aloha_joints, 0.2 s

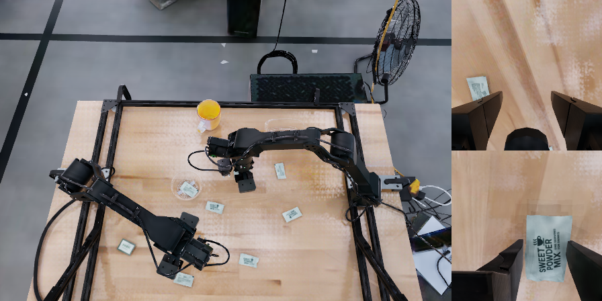R joints -10 126 97 -61 -1 -22, 74 -49 43, -1 0 -100, 98 20 -1, 33. L joints -28 114 86 -61 0 -9, -182 136 72, -1 0 -100, 94 -34 0, 56. Camera -291 -1 1050, 41 1 -91, 2 -100 0
[-0.490, 1.992, 1.495, -1.071, 0.004, -0.154, 0.70, -0.169, 2.205, 1.696, -1.061, -0.018, -0.382, 0.41]

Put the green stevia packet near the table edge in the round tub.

[-0.609, 2.119, 1.651, -1.102, 0.014, -0.347, 0.70, -0.221, 2.396, 2.017, -1.187, -0.018, -0.306, 0.34]
